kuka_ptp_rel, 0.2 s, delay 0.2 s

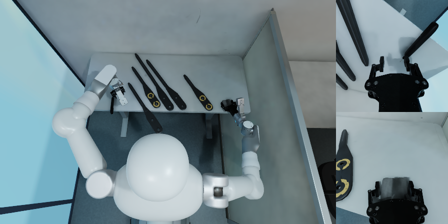R joints 12 52 -16 -70 46 11 23, 572 -437 14, 87 27 -42, 29 -96 0, 70. L joints -107 31 130 -57 -10 -36 -66, 554 313 92, 7 4 -100, -57 82 -1, 46. Camera -4 -19 1202, 38 0 -93, 5 -100 2

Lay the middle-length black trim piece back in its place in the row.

R: PTP_REL {A1 -1.56, A2 1.16, A3 1.19, A4 -5.54, A5 1.41, A6 3.51, A7 -2.98}
R: GRIP(41.6)
L: GRIP(46.2)
